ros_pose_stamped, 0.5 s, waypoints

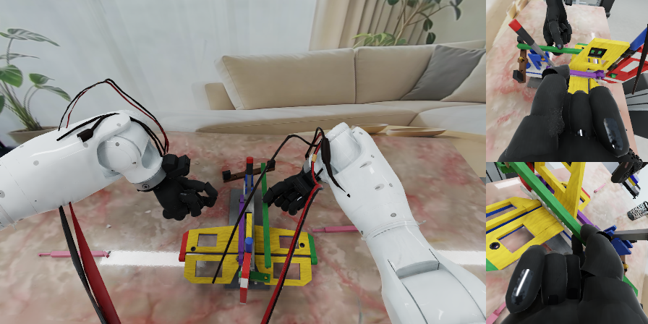R 482 -71 133, -2 99 -11, 8 11 99, 7, tips 9 -147 182, 14 -151 176, -26 -133 97, -14 -131 88, 7 -125 77. L 459 48 191, 30 -93 -19, -52 1 -85, 0, tips -25 146 185, -27 136 175, -41 124 94, -31 126 85, -12 122 85. Camera 96 -12 689, 68 -1 -73, 0 -100 1
right_pose: {position: {x: 0.4818, y: -0.0708, z: 0.1325}, orientation: {x: -0.023, y: -0.746, z: -0.665, w: 0.035}}
right_gripper: {position: 0.0070}
right_thumb: {thumb_x: 0.0092, thumb_y: -0.1473, thumb_z: 0.1821}
right_index: {index_x: 0.0143, index_y: -0.1515, index_z: 0.1760}
right_middle: {middle_x: -0.0261, middle_y: -0.1332, middle_z: 0.0966}
right_ring: {ring_x: -0.0136, ring_y: -0.1306, ring_z: 0.0878}
right_little: {little_x: 0.0073, little_y: -0.1250, little_z: 0.0770}
left_pose: {position: {x: 0.4586, y: 0.0485, z: 0.1909}, orientation: {x: 0.313, y: -0.706, z: 0.632, w: 0.064}}
left_gripper: {position: 0.0000}
left_thumb: {thumb_x: -0.0251, thumb_y: 0.1457, thumb_z: 0.1847}
left_index: {index_x: -0.0270, index_y: 0.1362, index_z: 0.1747}
left_middle: {middle_x: -0.0407, middle_y: 0.1237, middle_z: 0.0936}
left_ring: {ring_x: -0.0306, ring_y: 0.1257, ring_z: 0.0852}
left_little: {little_x: -0.0120, little_y: 0.1224, little_z: 0.0847}

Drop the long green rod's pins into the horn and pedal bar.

right_pose: {position: {x: 0.4664, y: -0.0710, z: 0.1315}, orientation: {x: -0.025, y: -0.746, z: -0.665, w: 0.036}}
right_gripper: {position: 0.0000}
right_thumb: {thumb_x: 0.0088, thumb_y: -0.1473, thumb_z: 0.1823}
right_index: {index_x: 0.0142, index_y: -0.1518, index_z: 0.1762}
right_ring: {ring_x: -0.0137, ring_y: -0.1307, ring_z: 0.0878}
left_pose: {position: {x: 0.4585, y: 0.0484, z: 0.1908}, orientation: {x: 0.313, y: -0.706, z: 0.631, w: 0.064}}
left_thumb: {thumb_x: -0.0253, thumb_y: 0.1458, thumb_z: 0.1846}
left_index: {index_x: -0.0271, index_y: 0.1365, index_z: 0.1749}
left_ring: {ring_x: -0.0307, ring_y: 0.1258, ring_z: 0.0851}
left_little: {little_x: -0.0120, little_y: 0.1225, little_z: 0.0847}
